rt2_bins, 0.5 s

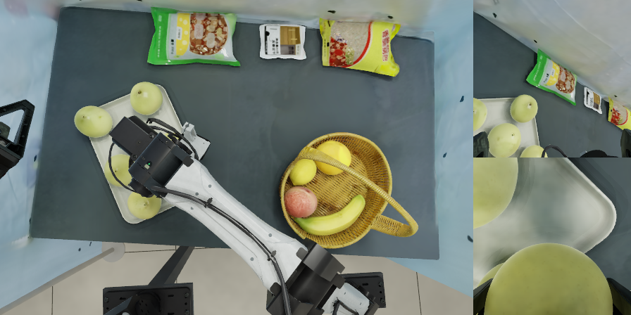R 279 140 86, -14 14 -98, -47 -88 -6, 74. L 368 316 332, 80 -27 -53, 13 -79 60, 92. Camera 268 24 711, 10 -3 -99, -5 -100 2

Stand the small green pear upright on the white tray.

0 129 128 118 128 128 128 78 128 128 128 128 128 128 13
